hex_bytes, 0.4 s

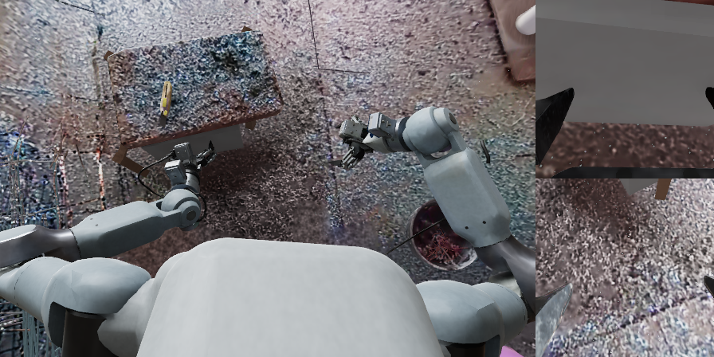R 180 933 264, -53 84 13, 23 0 97, 101. L -230 1064 303, -4 66 75, 97 -16 20, 101. Camera 1202, 0 98 18, 100 0 0

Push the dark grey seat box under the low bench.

8008008008008008000007FC807803800800800002
